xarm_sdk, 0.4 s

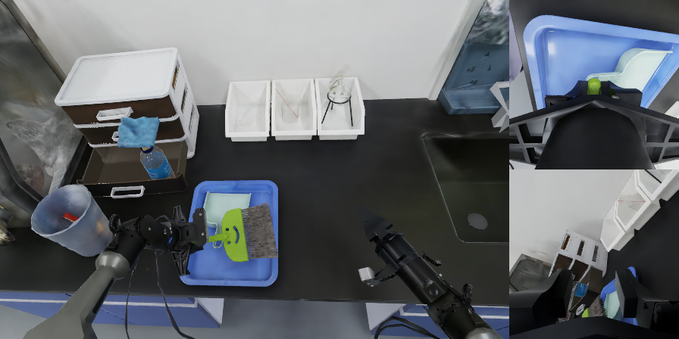R 316 -170 231, 85 52 -7, 16 -39 -91, 44. L 292 230 114, 31 -28 -91, 94 21 25, 14. Camera -8 -4 852, 58 11 -81, 7 -99 -9
right.set_servo_cartesian([315.6, -169.5, 231.5, -94.1, -24.6, -57.2])
right.set_gripper_position(438)
left.set_servo_cartesian([292.1, 230.0, 114.4, 164.4, 19.2, 97.4])
left.set_gripper_position(143)

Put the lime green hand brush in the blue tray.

right.set_servo_cartesian([317.0, -170.2, 231.7, -94.3, -24.4, -57.5])
right.set_gripper_position(441)
left.set_servo_cartesian([284.3, 238.2, 91.8, 168.6, 19.0, 94.6])
left.set_gripper_position(0)
